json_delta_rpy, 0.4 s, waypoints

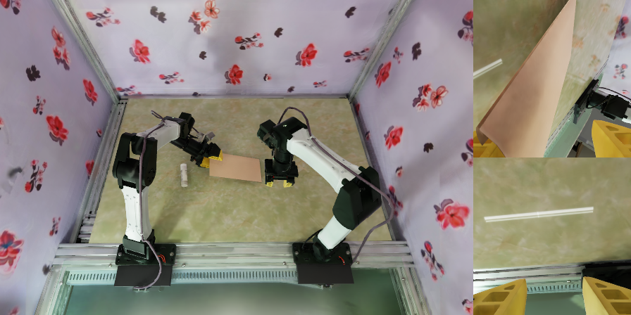R 197 -147 167, -19 0 -98, -6 -100 1, 39. L 331 68 91, -24 -80 -55, 1 -57 82, 50. Camera -175 -1 960, 51 -1 -86, -1 -100 0

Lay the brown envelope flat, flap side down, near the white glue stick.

{"right": {"position": {"x": 0.1, "y": 0.0, "z": 0.1}, "rotation": {"roll": -0.2, "pitch": -0.4, "yaw": 0.1}, "grip": 0.43}, "left": {"position": {"x": 0.6, "y": 11.7, "z": -51.2}, "rotation": {"roll": 12.2, "pitch": 0.6, "yaw": 0.4}, "grip": 0.54}}
